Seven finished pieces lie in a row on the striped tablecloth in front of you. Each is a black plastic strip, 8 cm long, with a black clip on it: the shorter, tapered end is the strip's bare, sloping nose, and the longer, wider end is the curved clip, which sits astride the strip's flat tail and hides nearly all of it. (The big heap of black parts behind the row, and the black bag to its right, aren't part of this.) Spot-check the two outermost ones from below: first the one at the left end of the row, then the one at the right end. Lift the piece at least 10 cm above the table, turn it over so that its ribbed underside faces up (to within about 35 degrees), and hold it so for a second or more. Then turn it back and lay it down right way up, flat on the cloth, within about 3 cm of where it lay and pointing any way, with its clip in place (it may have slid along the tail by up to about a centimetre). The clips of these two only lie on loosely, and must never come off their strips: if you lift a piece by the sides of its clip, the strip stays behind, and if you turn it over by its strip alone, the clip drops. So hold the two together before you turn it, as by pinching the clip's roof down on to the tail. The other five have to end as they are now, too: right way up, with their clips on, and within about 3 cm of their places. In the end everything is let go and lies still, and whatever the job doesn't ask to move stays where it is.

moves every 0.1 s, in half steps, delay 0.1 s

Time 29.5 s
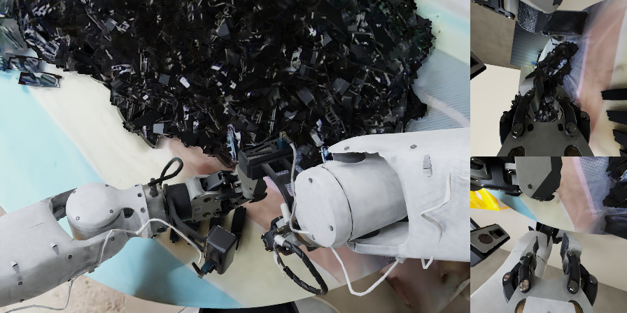C576 R514678264481598491591521536046e587566259 L508684286595521523499575434010e395628231

L498496504402478475491
L498498502396476474491
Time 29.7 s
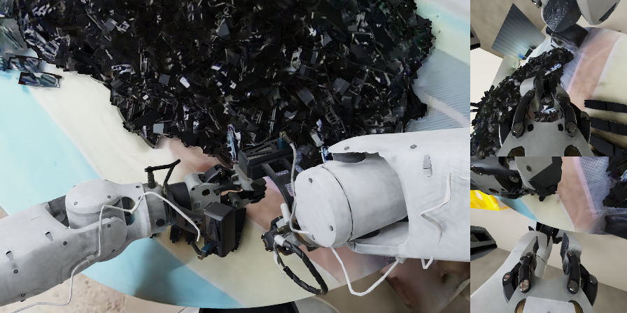C576 R514678264481598491591521536046e587566259 L508684286595520523509553416010e395629230

L498498504394476474491e496526479
L498498500394478474491e496526477
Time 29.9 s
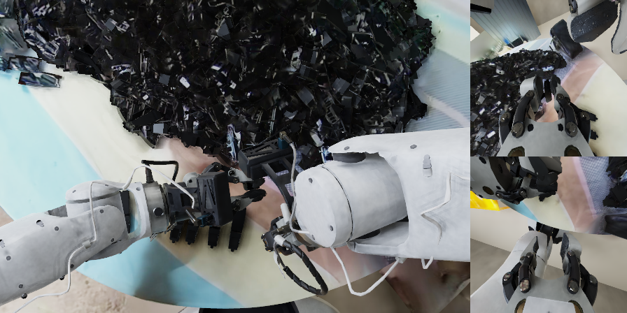C576 R514678264481598491591521536046e587566259 L508684286595521523520515403010e395631228

L498498502394476474491
L498498502396476474491
